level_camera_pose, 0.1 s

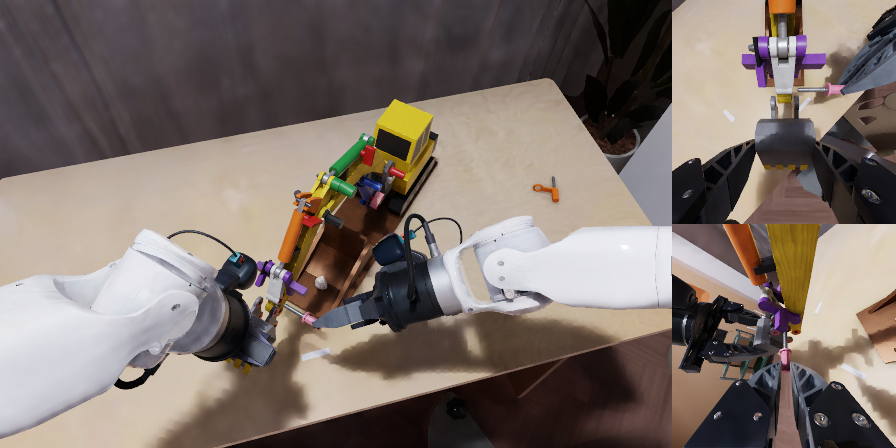R -13 650 256, -90 41 -12, 31 82 48, 10. L -120 647 236, 15 96 22, 85 -2 -53, 56. Camera 819, 0 84 54, 100 0 0
R497663314410541488531582548010 L470662309515596522585498447056

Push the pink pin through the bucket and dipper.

R497663314410541488531582548000 L470662310515596522585499447015
